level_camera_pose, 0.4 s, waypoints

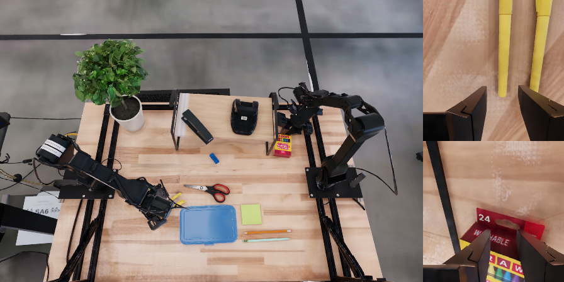R 334 1025 519, -39 91 -17, 92 38 -8, 21. L -220 1015 185, 1 100 -1, 54 -1 -84, 25. Camera 1051, 1 91 42, 100 -1 0
R583756380461591483592538492021 L445754296501600499554499416025

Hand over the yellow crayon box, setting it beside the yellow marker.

R583756373461591484592538491020 L445754296501600499554499416026
